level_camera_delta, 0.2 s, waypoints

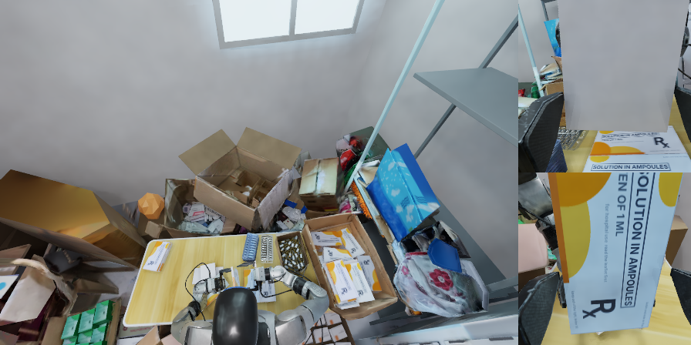R -113 946 245, -100 1 -10, -10 -22 97, 81. L -138 988 249, 94 -31 16, 22 17 -96, 75. Camera 1125, -2 74 67, 100 3 0

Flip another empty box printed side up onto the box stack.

R495500501500493498501 L500500500500500500490
